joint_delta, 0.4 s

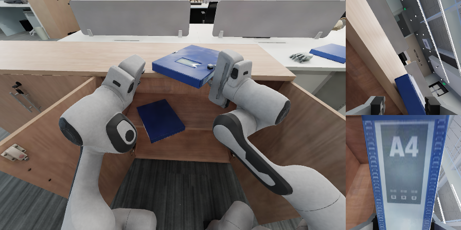R joints 54 -36 -21 -109 -4 164 -52, 434 -82 913, 82 58 -2, 3 -1 100, 37. L joints 1 -46 -5 -113 -32 152 8, 366 182 929, 95 -30 -5, -10 -46 88, 44. Camera -59 38 1168, 70 4 -71, 5 -100 0

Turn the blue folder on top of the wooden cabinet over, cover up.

R505499507485498524495463 L504531490538492518476501
